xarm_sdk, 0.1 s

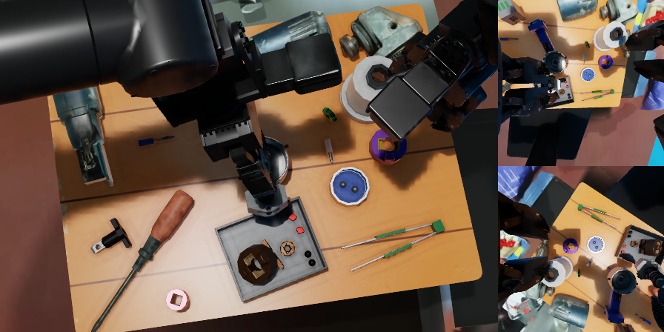R 461 -171 139, -5 3 -100, 68 73 -1, 33. L 352 22 173, -23 -30 -93, -92 -23 31, 7. Camera 192 28 1016, 19 1 -98, 7 -100 0
right.set_servo_cartesian([460.9, -171.2, 138.6, -179.3, -3.2, 137.1])
right.set_gripper_position(345)
left.set_servo_cartesian([351.6, 22.4, 173.0, 161.7, -12.7, -71.7])
left.set_gripper_position(73)

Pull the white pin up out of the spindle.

right.set_servo_cartesian([465.3, -156.1, 173.4, -179.9, -3.0, 137.2])
right.set_gripper_position(354)
left.set_servo_cartesian([364.8, 31.0, 173.6, 156.0, -12.0, -69.5])
left.set_gripper_position(0)
